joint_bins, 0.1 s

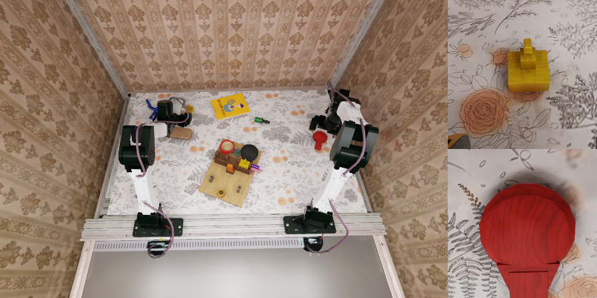R joints -18 119 94 -57 0 4, 407 -440 68, 13 -5 -99, -38 -92 -1, 92. L joints -3 121 71 14 13 9, 547 241 62, 77 -27 -58, -33 -95 0, 62. Camera -169 16 958, 49 2 -87, -1 -100 -3

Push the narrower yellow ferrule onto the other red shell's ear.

128 130 126 132 129 128 255 128 128 128 128 128 128 169
